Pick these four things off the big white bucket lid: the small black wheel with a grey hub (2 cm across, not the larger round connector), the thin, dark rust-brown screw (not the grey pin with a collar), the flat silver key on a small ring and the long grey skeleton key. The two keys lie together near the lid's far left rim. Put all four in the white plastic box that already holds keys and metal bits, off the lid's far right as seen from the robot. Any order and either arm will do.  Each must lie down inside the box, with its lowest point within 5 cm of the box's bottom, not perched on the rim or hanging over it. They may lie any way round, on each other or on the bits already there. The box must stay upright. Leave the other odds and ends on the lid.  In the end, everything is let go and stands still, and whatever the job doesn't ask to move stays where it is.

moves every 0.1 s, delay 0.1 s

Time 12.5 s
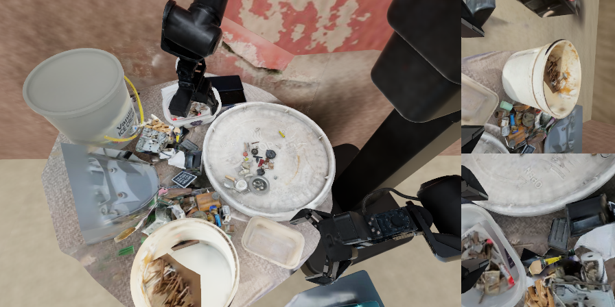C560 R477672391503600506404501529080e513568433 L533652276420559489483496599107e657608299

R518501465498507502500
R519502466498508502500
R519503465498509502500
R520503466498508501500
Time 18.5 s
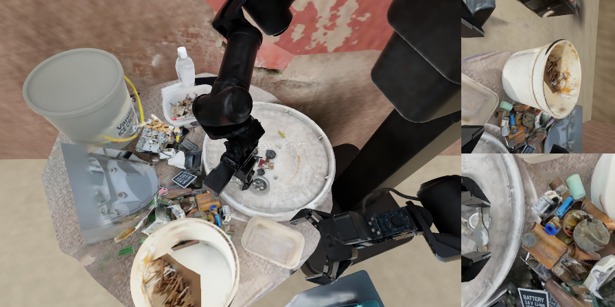C560 R503681332489599499419492558063e522590399 L533652276420559489483496599107e657608299

hold
R494496514501498499490
R488491527501495499490
R482489534502495499490
R483488534502494499490
R484489531502494499490
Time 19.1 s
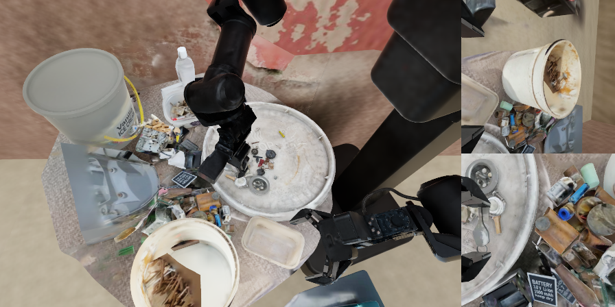C560 R500679341492600500416493554063e520588404 L533652276420559489483496599107e657608299

R484489532502495498490
R484489533501495498490
R482489534501494499490
R483491535502494499490
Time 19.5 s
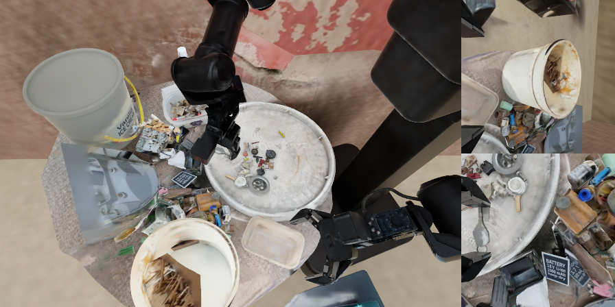C560 R494674354495600501411495546063e516581413 L533652276420559489483496599107e657608299

R484492534502494499490
R484493534502495498490e490476519
R483495535502495498490e491475518
R480496537502494500490
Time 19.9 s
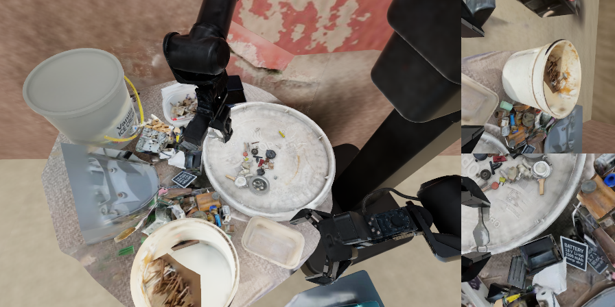C560 R488672367499600502408498538063e513574421 L533652276420559489483496599107e657608299

R482497536502494499490
R485498536502494498490
R484497536502495498490
R484498536501495498490
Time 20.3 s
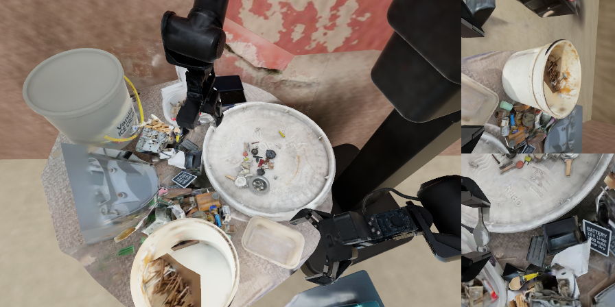C560 R482671381501600504405500530063e511567428 L533652276420559489483496599107e657608299

R484498535501495498490
R485498537502495498490
R485498536502495498490
R485506535501495498490
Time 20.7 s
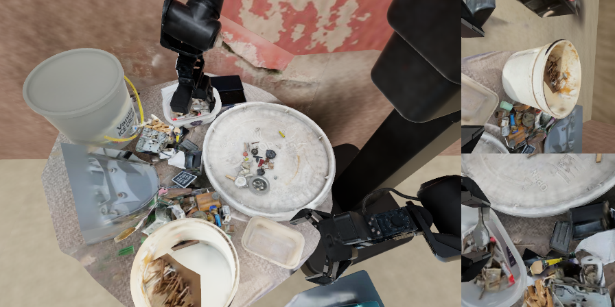C560 R476671394504600505403503522063e512562434 L533652276420559489483496599107e657608299

R485513534501494498490
R489514531502495498490
R494522521502497499490
R497531512e504523492
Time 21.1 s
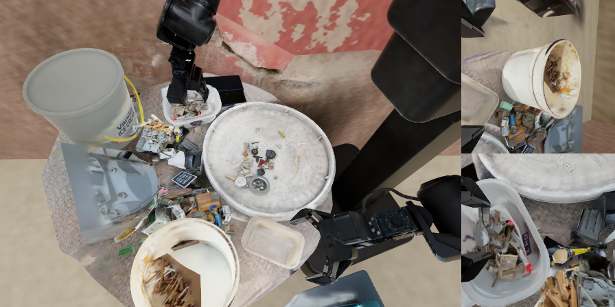C560 R470675406506600506401505515063e512562436 L533652276420559489483496599107e657608299

R503531506e505524490
R505526502
R503514500500500498514
R501505500500500499513
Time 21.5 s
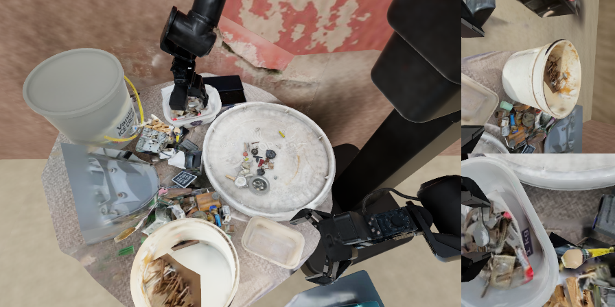C560 R470685408506600507401505514063e514569433 L533652276420559489483496599107e657608299

R500501499500499500510
hold
hold
hold
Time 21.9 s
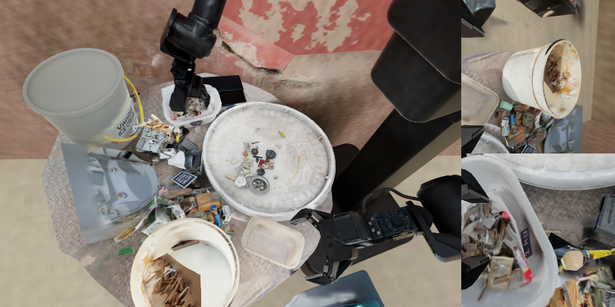C560 R470686408507600507401506514074e514569432 L533652276420559489483496599107e657608299

hold
R500491499
R499482499
R495466499
R495456498
R494469497
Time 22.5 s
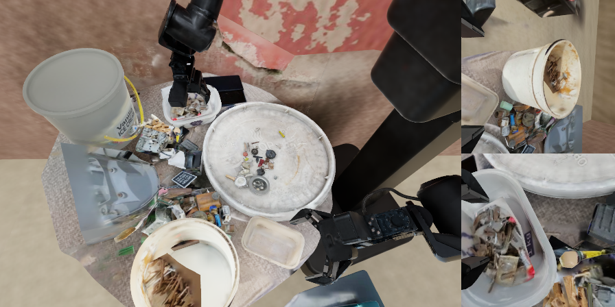C560 R470677408507599508401506513074e513565435 L533652276420559489483496599107e657608299

R496488499
R500499502
R501500502
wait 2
R512500492499498500500
R524500482498495501500
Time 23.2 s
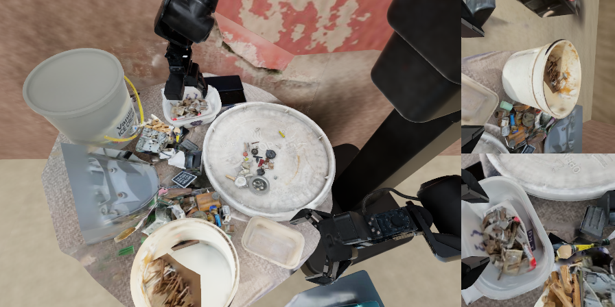C560 R469672407507600507401506513074e513561438 L533652276420559489483496599107e657608299

R518500484498496501500
R518499484499495501495
R522499481499494502495
R528500475498493502500
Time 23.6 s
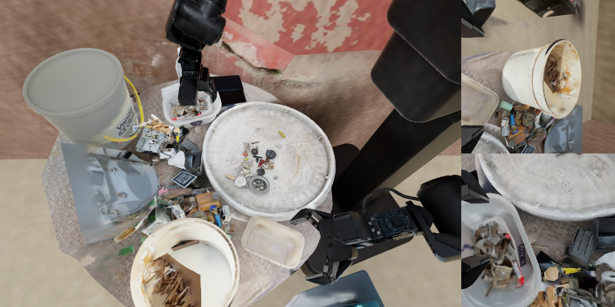C560 R476672402504600507400504507073e513561440 L533652276420559489483496599107e657608299

R527500477498493502486
R529500476498492502486
R528500476498493502490
R529502475498493501484e503512498
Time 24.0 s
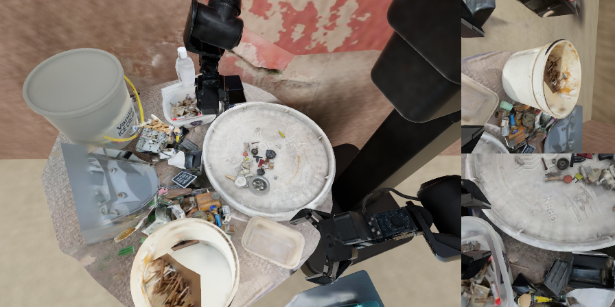C560 R489672392500600505400500496058e514562440 L533652276420559489483496599107e657608299

R529504475498492502486e503515496
R530506475498492502491
R530508475498493501487
R529509474498493502489
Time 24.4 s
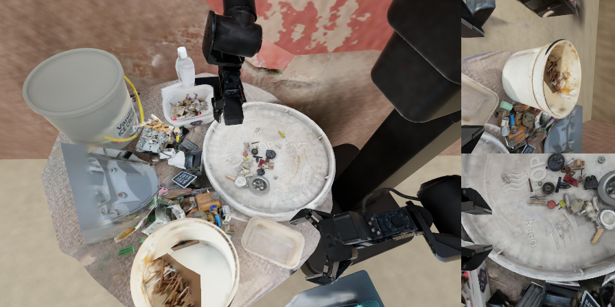C560 R500674383497600503401497486042e515567438 L533652276420559489483496599107e657608299

R529510476498492502492
R530512477499492501500
R526513479499493502500
R523512480499494502500
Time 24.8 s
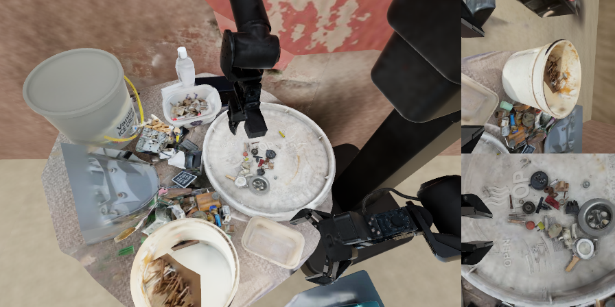C560 R510678374493600501403494476033e515573432 L533652276420559489483496599107e657608299

R517509485499496501500
R514507487499496501500
R510506490499497501500
R509505491499497501500
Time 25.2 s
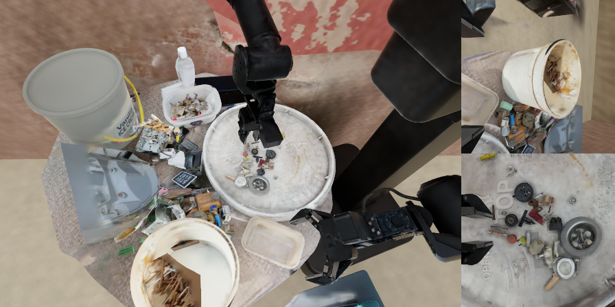C560 R517681369492600499405492470033e516578428 L533652276420559489483496599107e657608299

R507505494
R506504495
R506504495500498501500
R505503494
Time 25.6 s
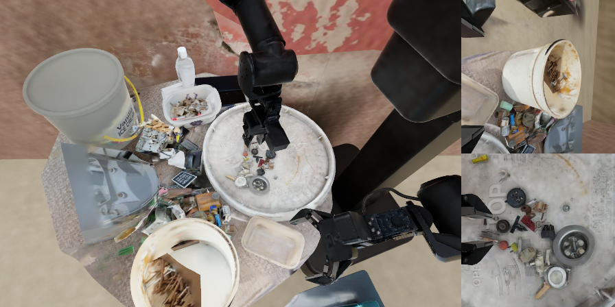C560 R520683367491600498406491468033e517580426 L533652276420559489483496599107e657608299

R505503494
R504503495500499500500e497499492
R502501496e497497494
R498500498
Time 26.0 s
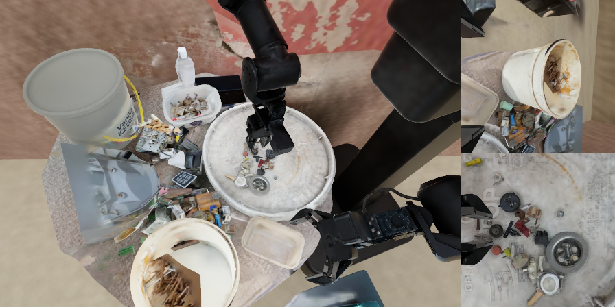C560 R522684365491600498406491467033e517581424 L533652276420559489483496599107e657608299

R498500499
hold
R498500499
R498500498
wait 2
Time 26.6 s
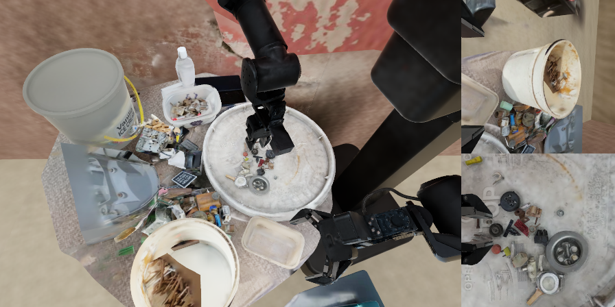C560 R522684365491600498406491466033e517581423 L533652276420559489483496599107e657608299

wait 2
R500505495500500501492
R501511492500499501492
R502514493500499500494
R502514497
R502512499
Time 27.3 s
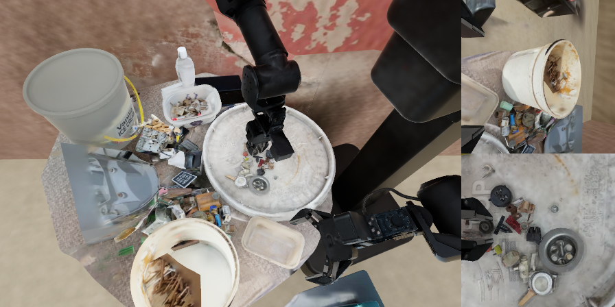C560 R521687362489599498407489466025e517582420 L533652276420559489483496599107e657608299

R502510500
R502507501
R501505501
R501503501500500500484
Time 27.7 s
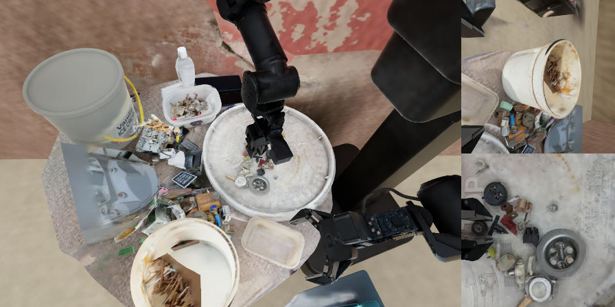C560 R521691362489599498407489466025e518584419 L533652276420559489483496599107e657608299

R502501501500500500484
R502501501500500500489
R501501501500500499490
R501501501500500499490
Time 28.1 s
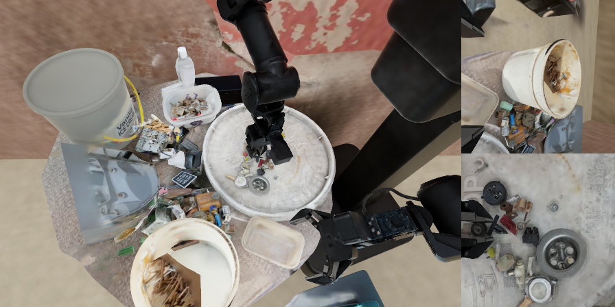C560 R521691362489599498407489465020e518584419 L533652276420559489483496599107e657608299

R502495501
R502489502
R502478501
R501470500
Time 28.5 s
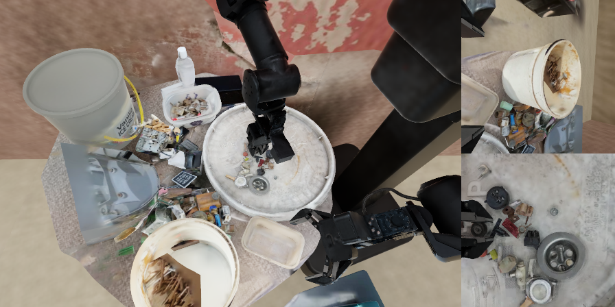C560 R522689363490599498407490465020e518583419 L533652276420559489483496599107e657608299

R500479498
R499492498
hold
hold
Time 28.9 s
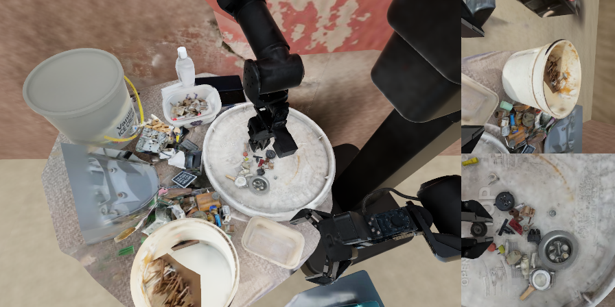C560 R523682362490599498407490465020e516581421 L533652276420559489483496599107e657608299

hold
R489493509500502499490
R478487516501503498490
R469484521501503499490
R469483520501502499490
R471484520502502499490
